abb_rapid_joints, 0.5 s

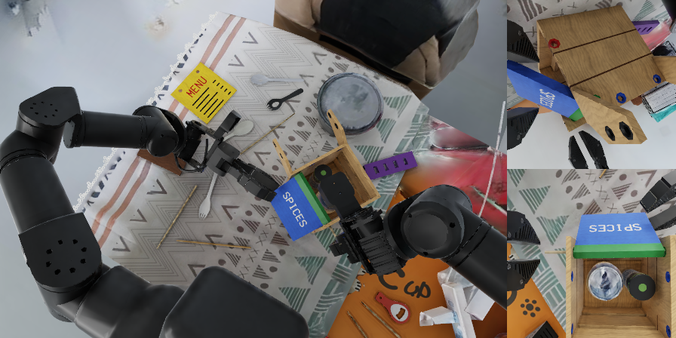R joints -120 -45 113 -124 -154 66 -47, 282 -140 181, -1 0 -100, 84 -54 -1, 19. L joints -64 62 -107 -100 101 11 -48, 320 52 80, -6 -99 -15, -50 -10 86, 56. Camera 164 18 1035, 19 11 -98, 49 -87 0
T_ROB_R: MoveAbsJ [-119.5,-45.0,113.5,-124.1,-154.4,66.0,-46.9], vmax, fine, tool0;
T_ROB_R: g_MoveTo 18.8;
T_ROB_L: MoveAbsJ [-63.7,62.2,-106.6,-99.7,100.9,11.1,-48.0], vmax, fine, tool0;
T_ROB_L: g_MoveTo 56.5;

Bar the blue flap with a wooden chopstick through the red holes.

T_ROB_R: g_MoveTo 19.3;
T_ROB_L: MoveAbsJ [-63.1,63.5,-104.5,-96.8,100.0,13.3,-51.2], vmax, fine, tool0;
T_ROB_L: g_MoveTo 58.3;
